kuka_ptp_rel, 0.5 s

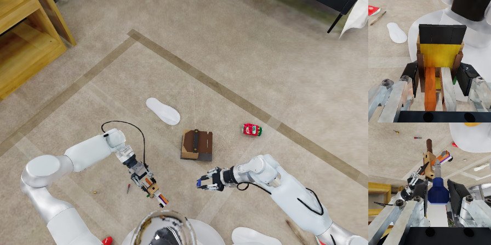R joints -15 6 -16 126 -130 31 60, 286 -113 493, -4 72 -69, -100 2 8, 27. L joints -30 -49 97 -80 -64 -32 80, 287 91 352, -68 -58 -45, -69 72 11, 44. Camera 80 -30 1531, 43 -2 -90, -1 -100 2

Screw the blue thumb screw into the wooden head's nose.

R: PTP_REL {A1 -0.44, A2 -1.01, A3 -0.81, A4 1.19, A5 -5.95, A6 -1.03, A7 -0.54}
R: GRIP(0.0)
L: GRIP(0.0)
